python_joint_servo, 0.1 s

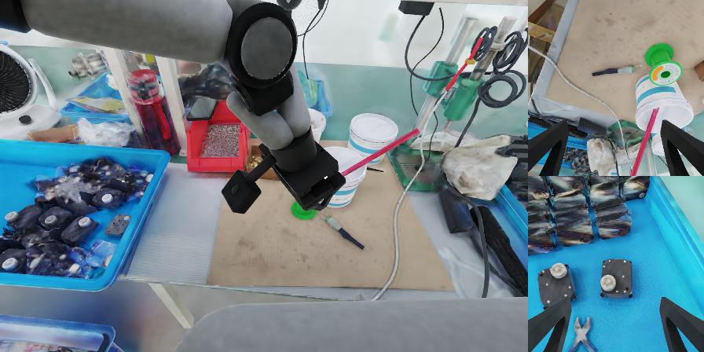R joints -37 106 -91 -74 112 -28 -34, 232 -703 136, 76 -29 -58, -35 -94 0, 72. L joints -106 43 -92 -123 -77 -47 -6, 338 -13 234, 16 -30 -94, 89 46 0, 73. Torso joints 552. Base. Camera 63 59 546, 70 -1 -72, -2 -100 -1
right.servo_j([-0.649, 1.845, -1.584, -1.290, 1.960, -0.488, -0.599])
right.gripper.move(0.072)
left.servo_j([-1.845, 0.759, -1.601, -2.139, -1.347, -0.820, -0.107])
left.gripper.move(0.073)
torso.move(0.552)
base.move(0.000, 0.000, 0.000)

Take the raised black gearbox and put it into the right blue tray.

finish()
